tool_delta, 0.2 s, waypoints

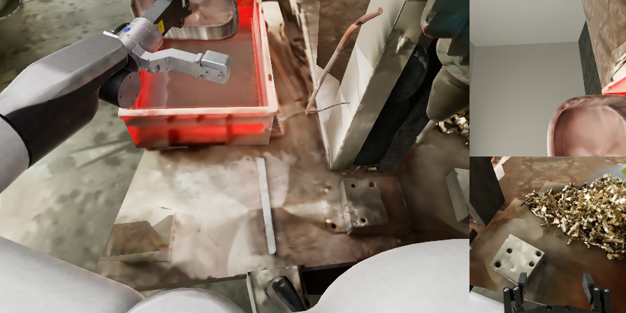R 645 480 260, -29 59 75, 94 1 35, 69. L -80 408 619, 43 -1 90, -1 100 1, 6. Camera 705, 1 85 53, 100 -1 0

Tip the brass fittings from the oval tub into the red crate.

L493498497490496497494
